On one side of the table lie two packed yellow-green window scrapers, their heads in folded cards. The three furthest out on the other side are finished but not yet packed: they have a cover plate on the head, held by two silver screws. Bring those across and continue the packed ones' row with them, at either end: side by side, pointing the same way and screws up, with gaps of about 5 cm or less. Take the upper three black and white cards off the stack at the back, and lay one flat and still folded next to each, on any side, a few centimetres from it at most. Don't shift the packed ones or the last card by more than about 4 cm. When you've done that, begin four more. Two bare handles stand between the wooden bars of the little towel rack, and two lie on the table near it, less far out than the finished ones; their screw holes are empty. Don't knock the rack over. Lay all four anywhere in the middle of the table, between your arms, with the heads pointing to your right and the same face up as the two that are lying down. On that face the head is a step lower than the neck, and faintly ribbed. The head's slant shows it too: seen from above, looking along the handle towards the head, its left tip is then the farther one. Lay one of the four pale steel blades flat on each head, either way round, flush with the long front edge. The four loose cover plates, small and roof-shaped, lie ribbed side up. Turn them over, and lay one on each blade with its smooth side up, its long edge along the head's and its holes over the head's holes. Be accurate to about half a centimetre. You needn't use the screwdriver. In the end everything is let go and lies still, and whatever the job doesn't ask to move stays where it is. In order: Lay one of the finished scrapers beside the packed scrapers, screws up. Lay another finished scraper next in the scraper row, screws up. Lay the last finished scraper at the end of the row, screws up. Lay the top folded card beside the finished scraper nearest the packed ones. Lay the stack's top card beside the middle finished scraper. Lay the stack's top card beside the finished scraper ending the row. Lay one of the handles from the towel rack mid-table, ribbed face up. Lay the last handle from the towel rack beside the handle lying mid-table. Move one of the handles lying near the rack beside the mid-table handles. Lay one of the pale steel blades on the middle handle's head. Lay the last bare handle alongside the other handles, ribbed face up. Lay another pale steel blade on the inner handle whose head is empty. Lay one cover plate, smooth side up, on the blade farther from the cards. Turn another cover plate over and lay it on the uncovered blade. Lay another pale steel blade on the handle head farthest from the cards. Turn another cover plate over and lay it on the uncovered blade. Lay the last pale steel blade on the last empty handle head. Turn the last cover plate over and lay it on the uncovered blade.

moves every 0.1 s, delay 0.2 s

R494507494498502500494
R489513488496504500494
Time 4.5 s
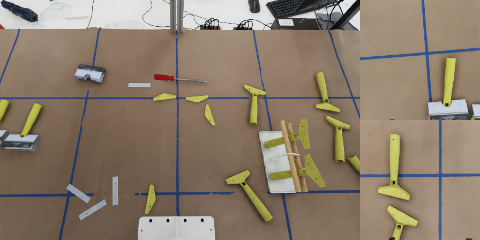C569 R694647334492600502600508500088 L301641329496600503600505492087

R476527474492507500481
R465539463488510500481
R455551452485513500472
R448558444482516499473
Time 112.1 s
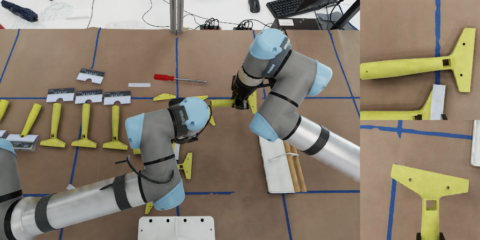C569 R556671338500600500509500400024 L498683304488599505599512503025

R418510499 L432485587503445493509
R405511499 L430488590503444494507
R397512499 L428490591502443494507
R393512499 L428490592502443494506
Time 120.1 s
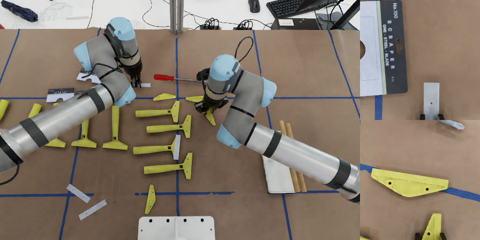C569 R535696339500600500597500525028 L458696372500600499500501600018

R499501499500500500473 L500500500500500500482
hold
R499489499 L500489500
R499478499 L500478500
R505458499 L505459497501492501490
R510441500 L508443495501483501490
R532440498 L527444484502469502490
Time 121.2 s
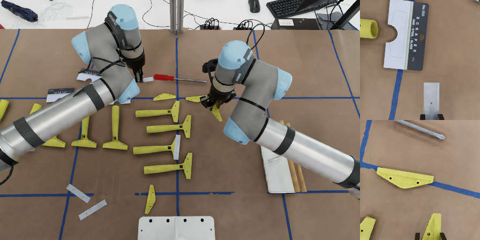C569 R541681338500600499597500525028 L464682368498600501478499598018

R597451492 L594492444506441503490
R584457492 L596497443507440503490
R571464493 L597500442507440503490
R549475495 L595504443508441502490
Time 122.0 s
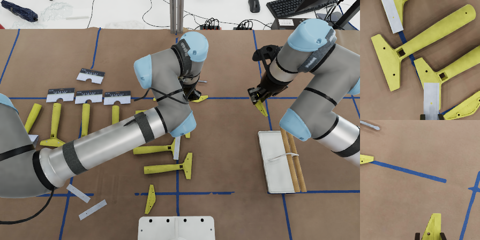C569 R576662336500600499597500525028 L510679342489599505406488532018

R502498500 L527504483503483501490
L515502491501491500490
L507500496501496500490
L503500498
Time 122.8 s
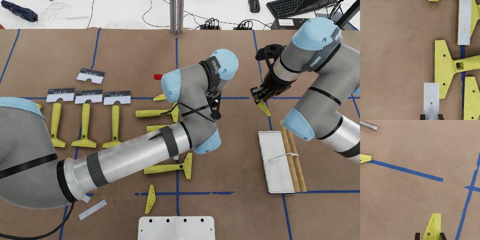C569 R577662335500600499597500525028 L521681335487599506401486508018

hold
L496503492
L492508484
L483516470
L475524458
L475527458
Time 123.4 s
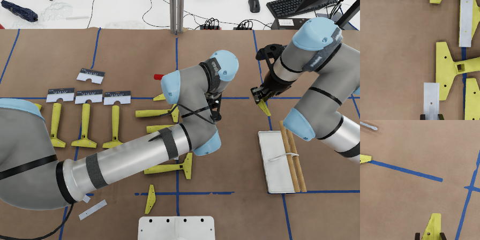C569 R577662336500600500597500525028 L521681333488599506401487508018

L476529462
L481527473
L486525483
L491520491
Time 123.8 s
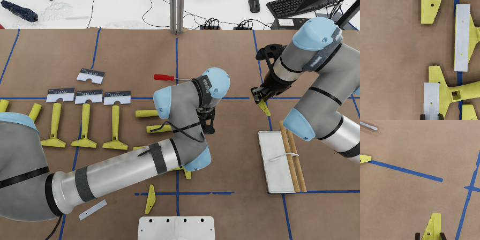C569 R577662336500600500597500525028 L516687324487599506401487508018

L494516496
R495498498499496503490 L496512499
R491496497498491505490 L496509500
R481492493497482511490 L497506500
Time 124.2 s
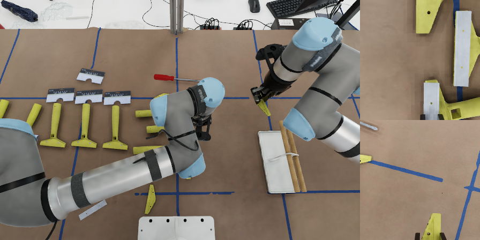C569 R577662335500600500597500525028 L514692321488599506401487508018

R473488490495473516490 L497504500
R463484486495464522490 L497504500499500501514
R456480484496457527490 L497503500499500501508
R451478482498453531490 L497503500499500501508
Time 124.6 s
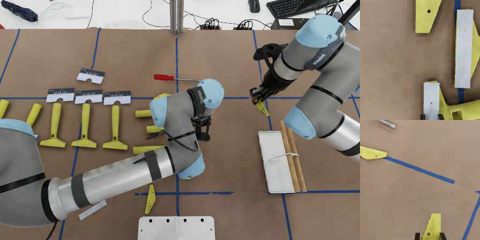C569 R573660334492600497592508537028 L514692321488599506401487508018

R449476481501451535490 L498502500500500500508
R448475480504450537490 L498489500500500500505
R447474479507451539490 L499477500
R447474479510452540490 L497460498504512492500
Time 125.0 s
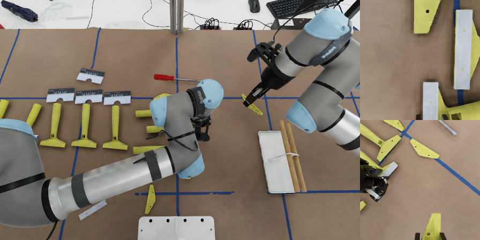C569 R560655329468594486563532571028 L513693321487599506401487508026

R447473479513454541490 L494446497508524484500
R448473479516456542490 L487436492514537476508
R448473478518458543490 L482431487520547470509
R449474477521461545490 L476428481527552468513
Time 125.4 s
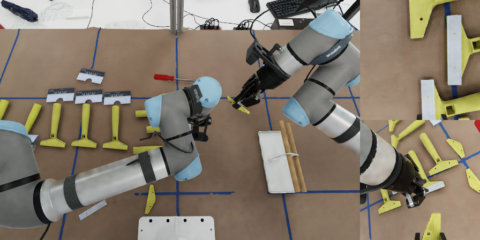C569 R548649326448582477523540589028 L513685320493599509402492516025

R448475476522463546490 L471427476532554467513
R448475476525466548490 L469426471538554468512
R446474475528467550490 L468427468543552470510
R444473474531469553490 L467426467548549472510
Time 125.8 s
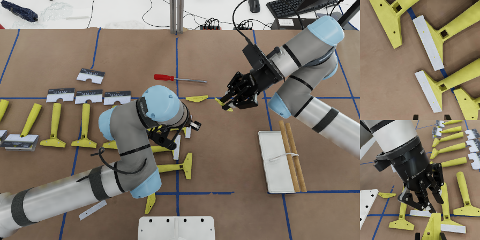C569 R536643322431565469483526595028 L508670316526593524417509555035

R441471474534471556490 L466426467552546473509
R440470473536474558490 L465426467556541474506
R440469473537478559490 L464426467560537475500
R445470475535483555490 L463427467563531476500
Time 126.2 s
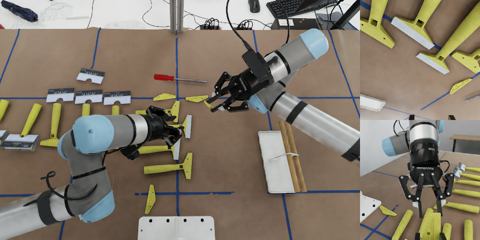C569 R522637317417541463455489589028 L501651308564566538453494588046

R450473477532488550490 L462428467565526476500
R460478481526493541490 L468435472561519479500
R468482485521496533490 L474441476556514481500
R478488489514498522490 L492458488543508486500
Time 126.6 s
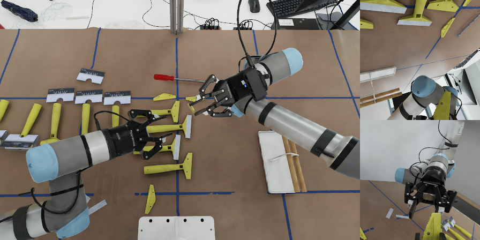C569 R509630311410512458459445572028 L493633300585529543472455585047

R486493493508499513490 L507473498530505490500
R492496496504500507490 L512485503518502494500
R496498497502500503490 L512493504510501497500
R497499498 L508497503505500498500
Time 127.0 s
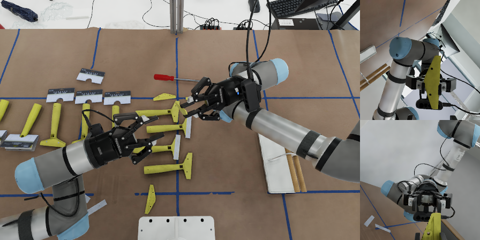C569 R505627309409501458469430565028 L491623297590504543471432567047

R498500498 L504499502
R498500498 L502500502
R499500498
hold
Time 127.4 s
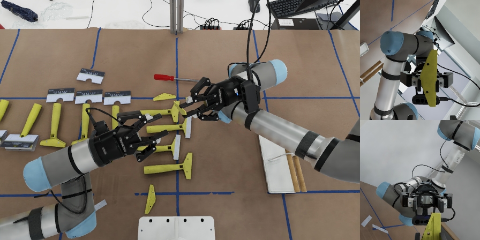C569 R504627309409500458470430564028 L493622298591500542470430565047

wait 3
L501507508
L502514515501500501500
L505525529
L509534541501500502500
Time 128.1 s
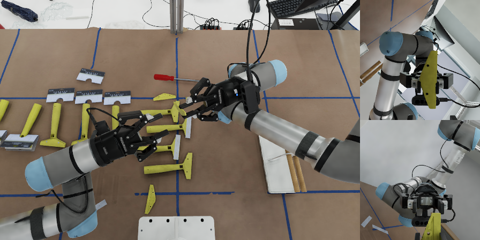C569 R504627308409500458470430564028 L494623298590500543470430564047

L516532541
L522526539
L522516530
L521509522
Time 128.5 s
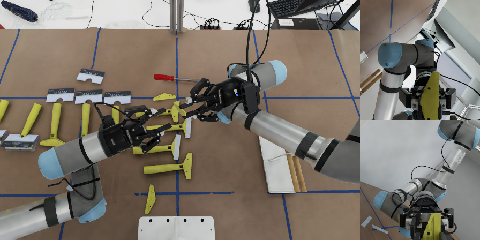C569 R504627308409500458470430564028 L496630306590501543471429564047

L517504515
L514501510
L509500506
L505500504
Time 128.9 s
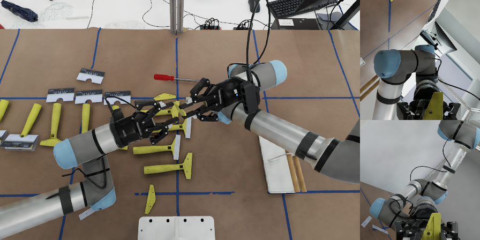C569 R504627308409500458470430564028 L501633312590501543471428564047

L502500503500499501493
L501500502500499501493
L500500502500499501489
L500499501500500500489
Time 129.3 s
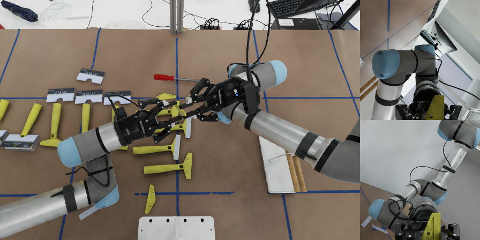C569 R504627308409500458470430564028 L503633313590502543471428564047

L500499500500500500460
L500499500500500500460
L500499500500500500462
L500499500500500500463
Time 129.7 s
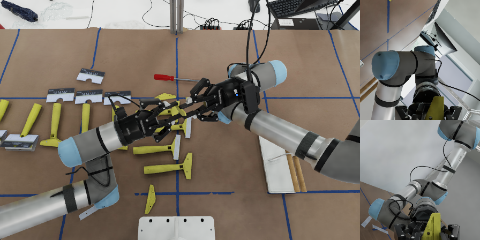C569 R504627308409500458470430564028 L503633313590502543471428563037

L500499500500500500473
L500499499500500500473
R499500501500500501517 L500499500500500500473
R499500501500500500517 L500500499
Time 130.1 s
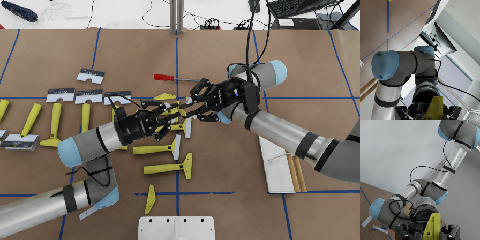C569 R504627308409500458470430564028 L503633313590502543471428563027

R499500500500500500517 L500500499
R499499500500500500517 L500499499
R504499502500500500510
R508499504
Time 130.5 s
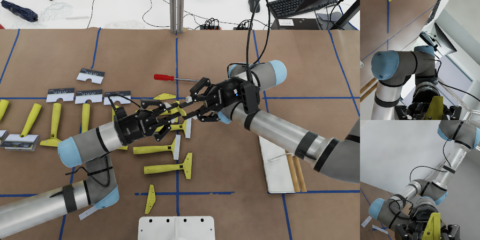C569 R504627308409500458470430564039 L503633313590502543471428563027

R517499508
R525500511
R533503516499500493500
R539506519497500485500
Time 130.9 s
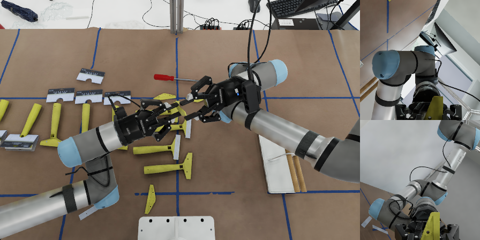C569 R505627309409500457470430564045 L503633313590502543471428563027

R542511524496501476500 L490501495
R544515527494503470500 L480501491500500501490
R544521529494504466500 L476510483505500516490
R544525531493506463500 L474519477509500531490
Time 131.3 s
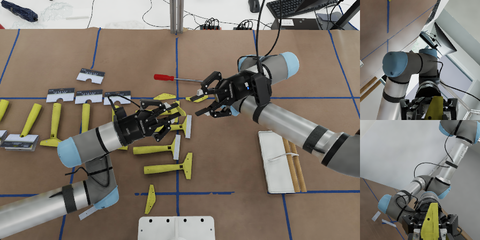C569 R514628313410509457463434565045 L502633313590502543471428563027

R542529531493507462500 L484533474513503546490
R541531532494508462500 L493544471515505557490
R540533532494510462500 L501552471516510563490
R540533532495511463500 L506556470515514566490
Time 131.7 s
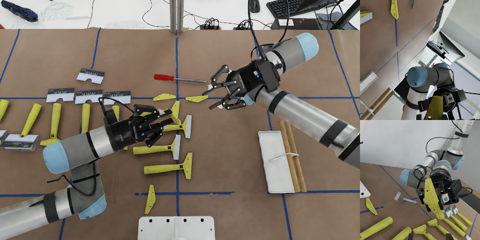C569 R524635322415536461447453571045 L497638307587523544492419558027

R540534531495512463500 L508558470513520567490
R540534531496513463500 L509558470510524567490
R541535531497515463500 L510557469506528565490
R544537532497516462500 L510557469503531564490
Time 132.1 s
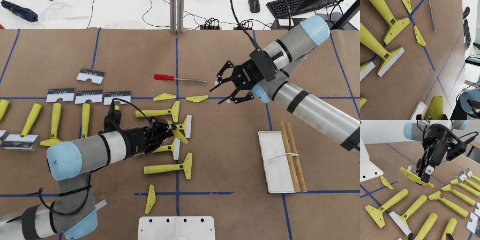C569 R532643329426559467443472577045 L499652301568562540544423545027

R546539534498518460504 L510556469498535562490
R550541535499520459500 L510555469495537561490
R553543536501522458500 L510553470490538558490
R555543535502523457500 L510551470486538555490
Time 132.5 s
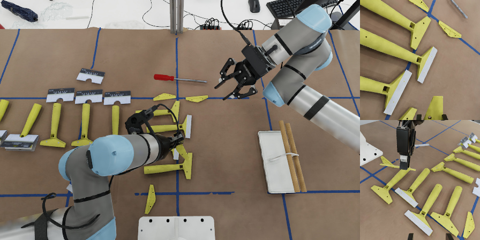C569 R539650337439575473447487584045 L502667294535590527587458526027

R555542534503523458500 L508542474485533545490
R552539531504523461500 L507533478485528537490
R546536528505522465500 L505521485489519525490
R540532528507521468500 L503512491493512515490
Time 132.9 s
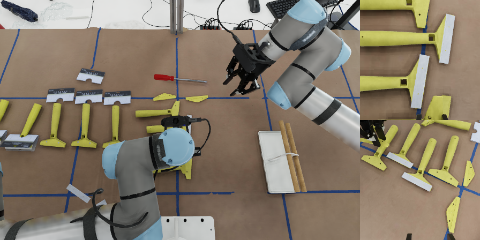C569 R549659345461590484461500592048 L505678288503599513600497503027

R534528525507519472500 L502506495496506508490
R530524523507517476500 L501503498498503504490
R523519518506513481500 L501502499
R519516515505511485500
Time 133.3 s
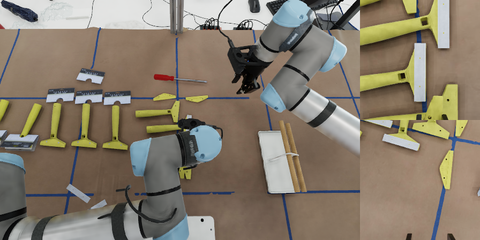C569 R559667352485599493478503598048 L505682285488599506599513490026

R512511509504507490500
R507507505503504494500
R504504502501502497500
R502503501
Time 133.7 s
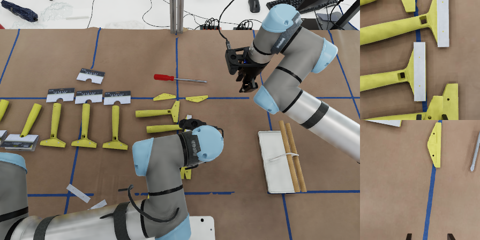C569 R564671356498600499488501599048 L505682285487599506598514489026

hold
hold
hold
hold
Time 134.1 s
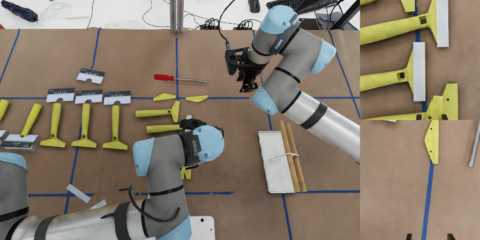C569 R565671357499600500489500599048 L506682285487599506598514489026

hold
R491503499 L498502510
R482507499 L495505521
R464514499 L491510540
R448521500 L488514557
R435526500 L487518558
R428529500 L488521555
